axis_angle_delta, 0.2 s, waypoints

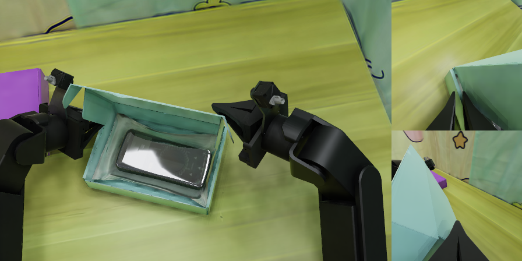R 396 -73 175, 69 68 -25, 70 -71 0, 0. L 477 125 56, 39 -68 -62, -69 -66 30, 9. Camera 106 25 775, 40 -9 -91, -21 -98 0

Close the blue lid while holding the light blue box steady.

right position: -3.8 2.1 -0.4; rotation: -0.74 0.56 -0.37 3.7
left position: -0.4 0.1 -0.6; rotation: 0.46 0.87 0.17 1.5; gripper: 0.9
